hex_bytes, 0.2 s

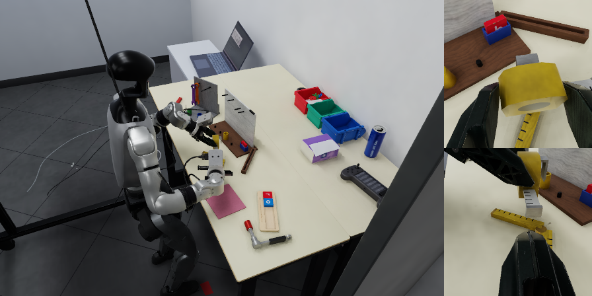R -25 848 942, -3 21 98, 100 0 3, 0. L -26 833 1046, 81 58 -4, -5 0 -100, 48. Camera 913, 0 64 77, 100 0 0

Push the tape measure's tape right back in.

81283F88F8AD7E480AFFF800800800800800800EEA
